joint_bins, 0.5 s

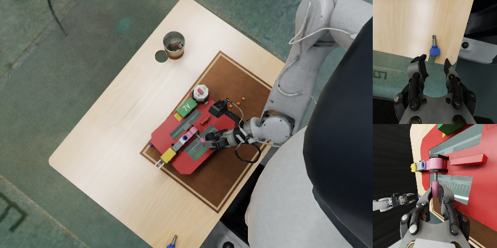R joints -31 -61 -49 -94 45 -11 -50, 240 -28 88, 56 60 -57, -8 -64 -76, 15. L joints 25 -37 70 -78 43 11 38, 120 347 47, 14 -57 -81, -97 -23 0, 39. Camera 224 105 1109, 10 -14 -98, -80 -60 0

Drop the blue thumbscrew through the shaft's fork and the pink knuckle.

128 128 128 128 128 128 128 0 143 117 118 140 118 128 129 82
